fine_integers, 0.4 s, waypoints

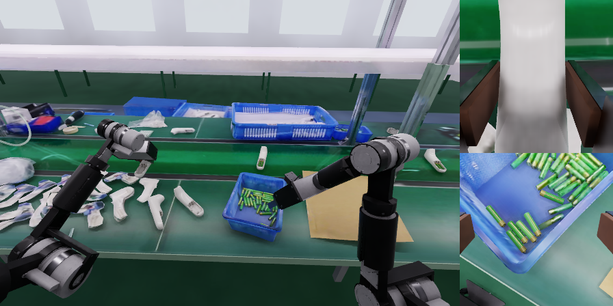R 594 -155 162, 50 29 -82, 50 -87 0, 74. L 875 338 99, 62 -4 -79, -5 -100 1, 35. Base. Camera 129 -2 601, 85 0 -52, 1 -100 2
59383,-15489,16227,-27543,-7373,-8752,7400,87461,33758,9864,29473,-692,10161,3511,0,0,0

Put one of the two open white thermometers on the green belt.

59388,-15491,16217,-27531,-7393,-8764,7400,87435,33776,9851,29479,-689,10165,2074,1996,343,-30
